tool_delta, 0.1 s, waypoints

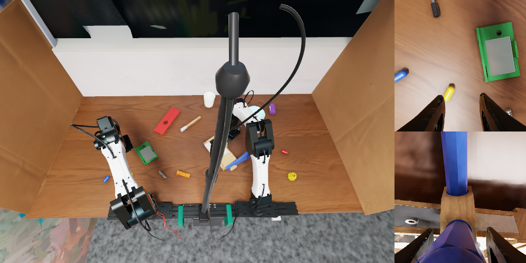R 164 926 540, -18 94 -29, 73 -7 -68, 41. L -338 781 416, -19 91 36, 88 0 48, 27. Camera 995, 1 84 55, 100 -1 0

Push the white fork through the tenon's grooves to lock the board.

R501499497500501499501 L501501500499500500501
